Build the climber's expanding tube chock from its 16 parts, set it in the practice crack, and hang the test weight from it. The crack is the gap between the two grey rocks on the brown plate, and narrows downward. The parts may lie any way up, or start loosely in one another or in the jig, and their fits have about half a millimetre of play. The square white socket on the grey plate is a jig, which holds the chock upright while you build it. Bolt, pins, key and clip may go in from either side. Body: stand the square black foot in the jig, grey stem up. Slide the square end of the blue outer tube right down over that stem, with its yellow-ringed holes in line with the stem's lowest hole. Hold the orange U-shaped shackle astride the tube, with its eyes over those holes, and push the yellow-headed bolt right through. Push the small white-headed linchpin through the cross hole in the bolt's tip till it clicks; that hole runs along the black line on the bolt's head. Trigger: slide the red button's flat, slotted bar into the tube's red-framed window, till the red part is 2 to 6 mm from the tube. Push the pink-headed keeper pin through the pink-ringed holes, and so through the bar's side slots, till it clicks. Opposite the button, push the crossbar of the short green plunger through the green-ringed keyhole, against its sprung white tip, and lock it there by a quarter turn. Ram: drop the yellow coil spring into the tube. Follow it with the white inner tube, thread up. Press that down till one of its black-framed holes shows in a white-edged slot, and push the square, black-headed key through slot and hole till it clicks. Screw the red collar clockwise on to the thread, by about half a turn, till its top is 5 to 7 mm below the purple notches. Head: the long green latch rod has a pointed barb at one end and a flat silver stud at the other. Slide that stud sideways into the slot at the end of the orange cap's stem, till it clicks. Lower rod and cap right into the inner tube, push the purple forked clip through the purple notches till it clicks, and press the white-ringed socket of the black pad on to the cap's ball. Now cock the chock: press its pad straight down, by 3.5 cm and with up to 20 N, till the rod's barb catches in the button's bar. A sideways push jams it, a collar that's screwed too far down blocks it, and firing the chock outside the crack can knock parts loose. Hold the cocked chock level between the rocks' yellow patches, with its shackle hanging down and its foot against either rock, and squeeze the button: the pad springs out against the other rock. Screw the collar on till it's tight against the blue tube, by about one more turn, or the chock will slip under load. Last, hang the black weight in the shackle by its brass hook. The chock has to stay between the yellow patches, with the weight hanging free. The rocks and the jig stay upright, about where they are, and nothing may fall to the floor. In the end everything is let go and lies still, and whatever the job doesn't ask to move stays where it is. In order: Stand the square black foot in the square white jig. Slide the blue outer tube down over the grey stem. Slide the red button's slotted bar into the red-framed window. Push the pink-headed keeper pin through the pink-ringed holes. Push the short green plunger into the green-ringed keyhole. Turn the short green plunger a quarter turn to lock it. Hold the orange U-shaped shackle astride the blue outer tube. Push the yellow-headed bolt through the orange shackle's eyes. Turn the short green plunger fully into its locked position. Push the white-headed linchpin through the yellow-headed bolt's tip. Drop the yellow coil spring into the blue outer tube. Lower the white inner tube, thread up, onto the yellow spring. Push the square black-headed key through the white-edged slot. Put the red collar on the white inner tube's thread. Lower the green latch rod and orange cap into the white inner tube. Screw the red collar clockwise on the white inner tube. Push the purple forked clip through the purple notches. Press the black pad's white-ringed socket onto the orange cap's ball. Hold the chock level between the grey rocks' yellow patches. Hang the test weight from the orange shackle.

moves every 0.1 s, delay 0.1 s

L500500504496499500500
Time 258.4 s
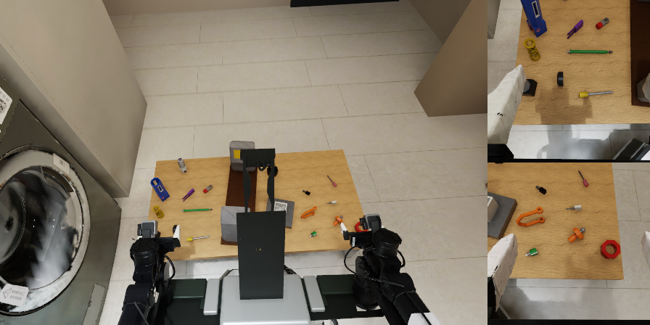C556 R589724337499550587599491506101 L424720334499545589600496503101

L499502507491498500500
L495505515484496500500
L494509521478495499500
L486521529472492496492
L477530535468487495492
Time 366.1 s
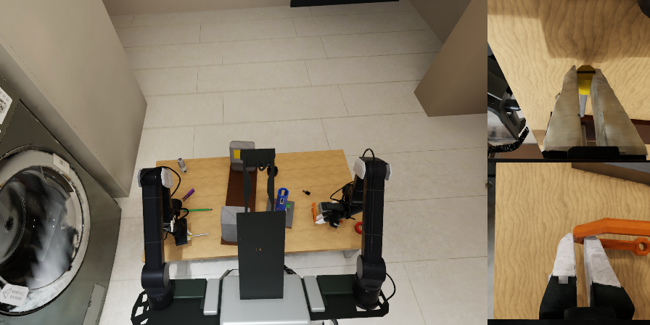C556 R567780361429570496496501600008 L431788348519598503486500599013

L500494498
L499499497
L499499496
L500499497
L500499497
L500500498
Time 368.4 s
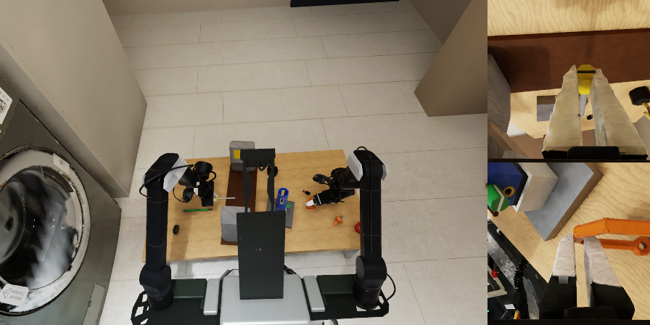C556 R559776380432573505570563535008 L462770386526595515501484599013

R484489523481525503492 L563469521502507496490
R484488522481525504492 L562473509500508497490
R484487522480525504492 L561479501498509498490
R484486521480525504492 L540508489494507502490
R483485521480525504492 L520533482492505504490
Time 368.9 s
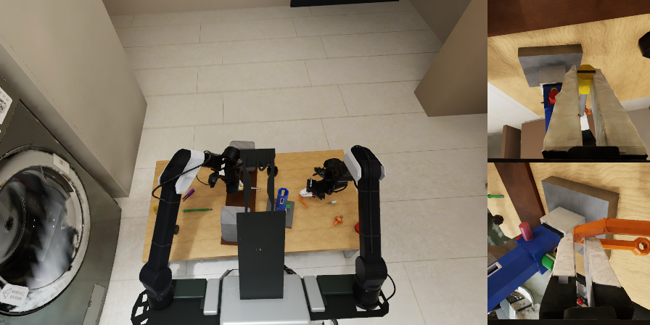C556 R553771390432573510568567471008 L490759391531595510513485598013

R482484519480525505492 L504542478490503506490
R481483519480525506492 L500537481492503505490
R481483518480525506492 L500523489495502503490
R481482518480525506492 L500514493497501502490
R481481517480524507492 L501506498
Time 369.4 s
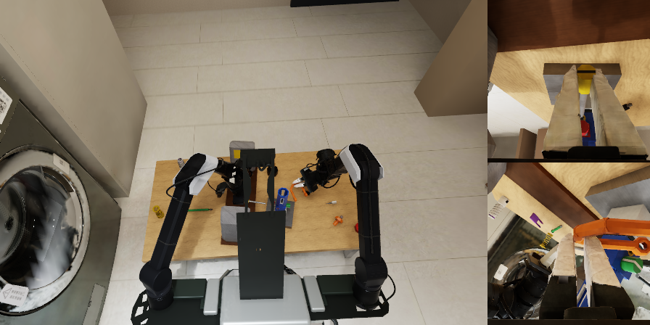C556 R546765397432572513539551423008 L493774383524597496519499598013

R481481517480524508492 L501502500
R480488516479524508492 L501500502
R479494516479524509492 L501499502
R484519512486516507492 L501499502
R488543507492509504492
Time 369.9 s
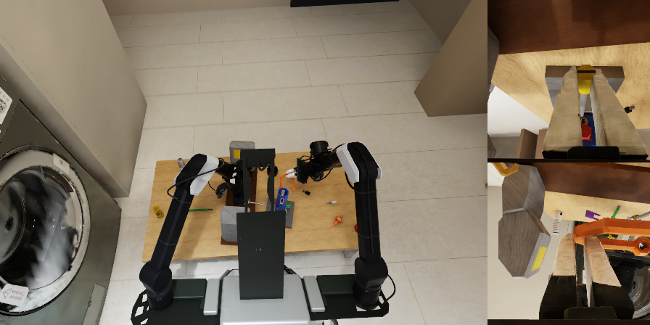C556 R537758406430569518489514402008 L493775382524597495519500598013

R493550495494504502492
R496542489
R496522486
R495507485
R496500490
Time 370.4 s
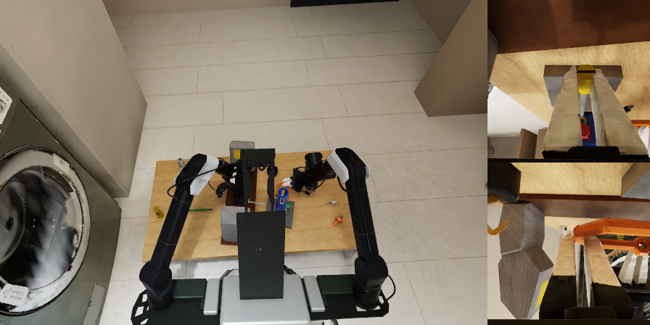C556 R535775404429568517483507402008 L493775382524597495519500598013

R496498496
R497499500
R497499500
R497499500
R497499500
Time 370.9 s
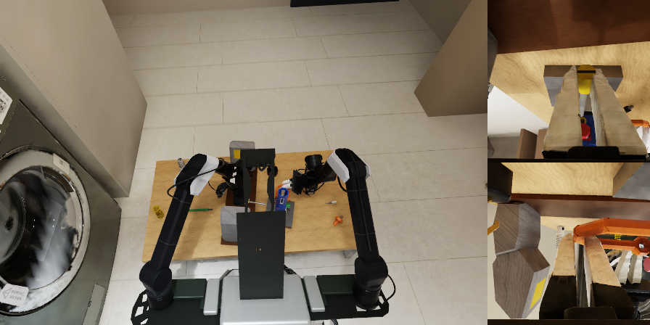C556 R535775402429568517483507402008 L493775382524597495519500598013

R497499500
hold
hold
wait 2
R500500499500500497492
R500499498500499494492
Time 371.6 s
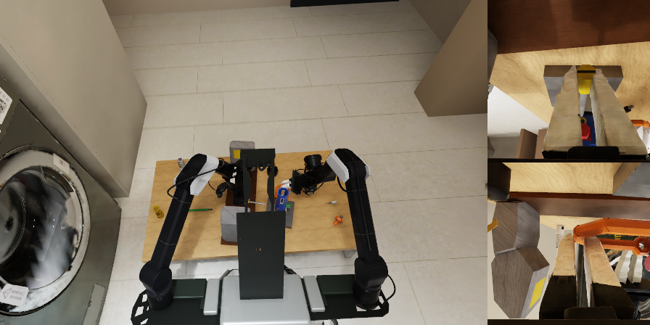C556 R534775402429569518483508402008 L493775382524597495519500598013

R499497497500498494492
R500498497501498493492
R500498498501499493492
R499497498501499493492
R499498496501498494492
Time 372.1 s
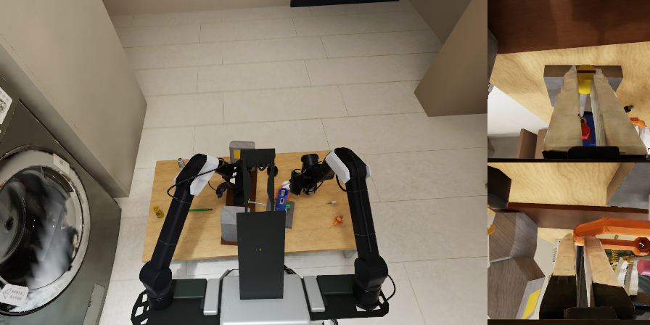C556 R535775400438577517485510402008 L493775382524597495519500598013

R498498494500498496492
R498499490
R497500487
R498501484
R497503480
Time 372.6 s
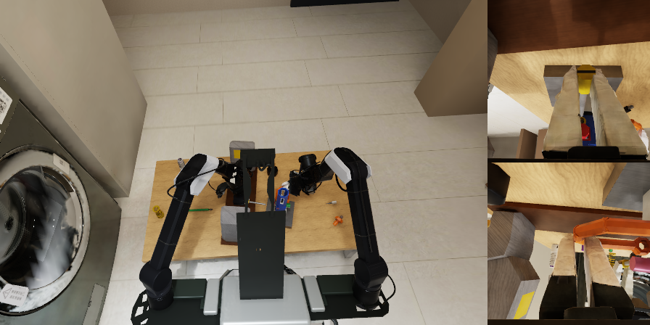C556 R534774399442579519486514402008 L493775382524597495519500598013

R496503479497498500492
R495503478496498500492
R495504478494497500492
R494505479493497501492
R494506479493496501492
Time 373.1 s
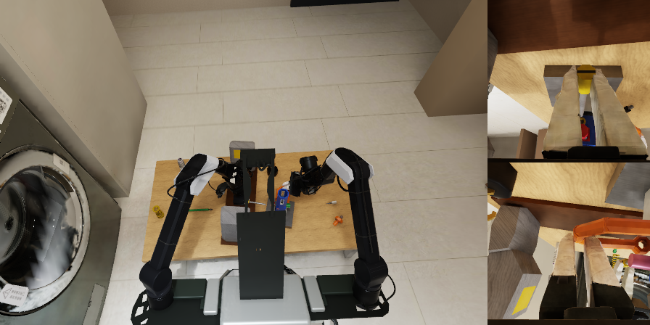C556 R535772398444579525484519403008 L493775382524597495519500598013

R494506479493496501492
R494506479493496501492
R494506479493496501492
R494506480493497501492
R494506480493497501492
R494506480493496501492
R494507480493496501492
R494506480493497501492
R494507480493497501492
R494507480493496501492
R500500500500500500492
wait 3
R499501496 L503501499
R498502494498499500492 L506501499501499499490
R497502492497498501492 L507502498
R496503489497498501492 L509502497
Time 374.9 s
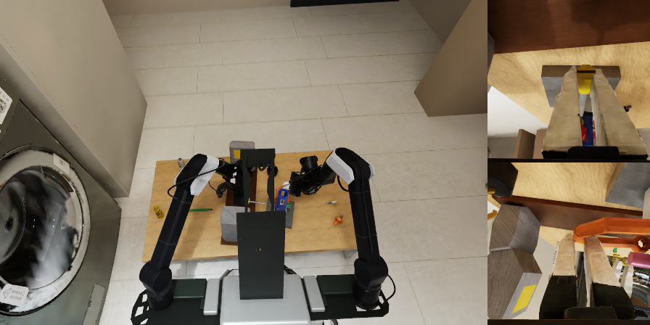C556 R535772398444579525484519403008 L494775383524597496518499598013

R495503487496497501492 L509502496500500499490
R494504485496497501492 L509502496
R493504483495497501492 L509501498501499499490
R493505481494496501492 L509501498
R492506479494495502492 L509502497501500499490
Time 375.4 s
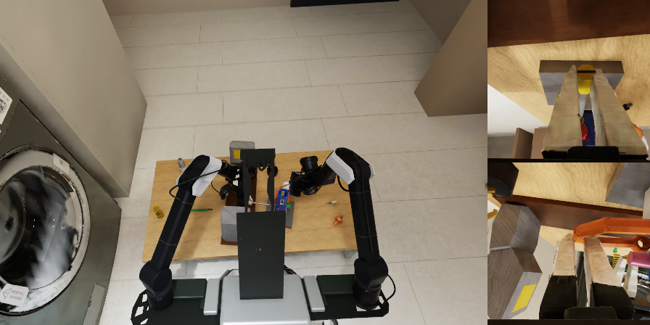C556 R535772398444579526484520403008 L497776382525597497517498599013

R491506477493495502492 L508502497
R490507475492495502492 L505501498
R490507474492495502492 L503500499
R490507474492495502492
R490508474492495502492
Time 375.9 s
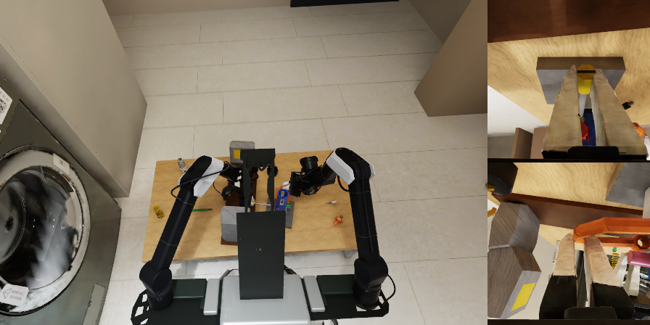C556 R535771398443578526484520403008 L499776381526597498517497598013

R491508475492495501492
R492508476492496501492
R492508476492496501492
R492508476492495501492
R492508476492495501492
R492508476492496501492
R492508476492496501492
R492508476492495501492
R492508476492495501492
R492509476492496501492
R492509476492496501492
R500500500500500500492
hold
R499501498
R499501498
R498502496498499500492 L499499498
R497502494 L499499496500498500490
R497503492497498501492 L498499495
R496504490496497501492 L498498495499499500490
R495504488495497502492 L499498498
